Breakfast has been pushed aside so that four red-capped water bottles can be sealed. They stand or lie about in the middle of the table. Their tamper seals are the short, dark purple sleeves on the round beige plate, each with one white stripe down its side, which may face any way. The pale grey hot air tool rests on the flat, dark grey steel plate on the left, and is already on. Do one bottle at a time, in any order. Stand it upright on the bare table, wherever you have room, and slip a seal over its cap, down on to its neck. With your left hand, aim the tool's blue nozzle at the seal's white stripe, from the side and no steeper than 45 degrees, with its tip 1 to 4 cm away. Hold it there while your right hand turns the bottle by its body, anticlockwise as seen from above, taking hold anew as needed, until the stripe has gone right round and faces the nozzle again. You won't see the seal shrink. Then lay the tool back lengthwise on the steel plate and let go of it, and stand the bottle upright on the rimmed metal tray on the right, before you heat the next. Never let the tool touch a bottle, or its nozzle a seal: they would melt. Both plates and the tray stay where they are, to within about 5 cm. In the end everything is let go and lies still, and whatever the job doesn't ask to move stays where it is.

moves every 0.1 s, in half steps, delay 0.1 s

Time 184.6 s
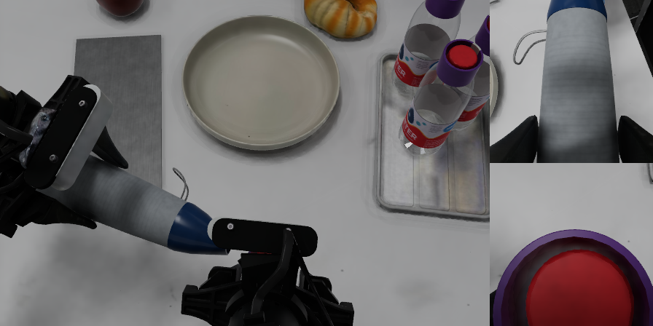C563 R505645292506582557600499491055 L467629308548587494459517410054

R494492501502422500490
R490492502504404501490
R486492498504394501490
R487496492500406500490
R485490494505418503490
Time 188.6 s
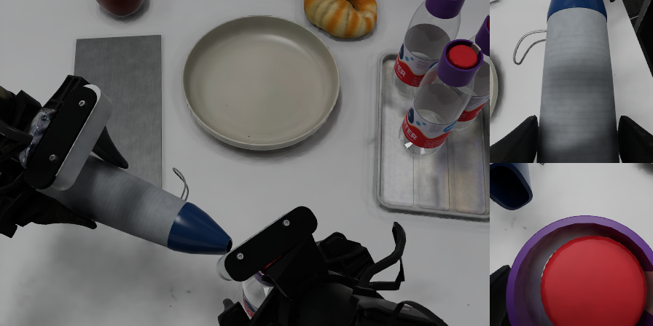C563 R505645291470583547584499554084 L467629308548587494459517410054

R505496507504582501500
R507496505502586502500
R511498504502582502500
R511500502502562500500
R510500498500546500500
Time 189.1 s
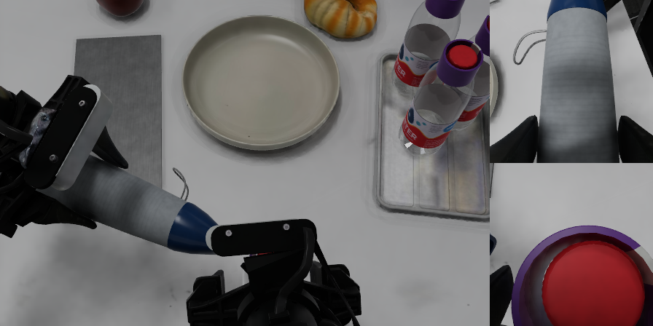C563 R505645293498581558600500504084 L467629308548587494459517410054

R508502497500526498500
R505502495500514498500
R503502495500506500460
R501500496500502500460
R501502496498500500465
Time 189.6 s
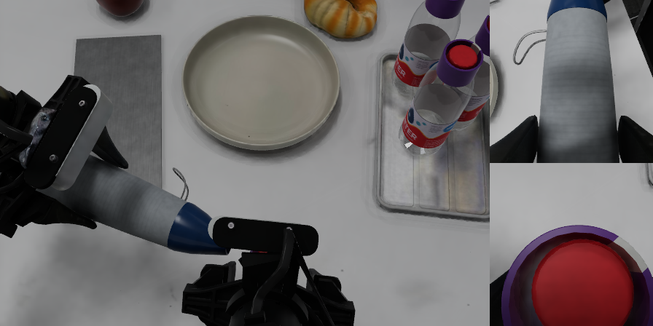C563 R506645293508581558599499488063 L467629308548587494459517410054

R499502496498500500480
R499496496500484498480
R497492496500468500480
R495494497498442500490
R494494499500422500490
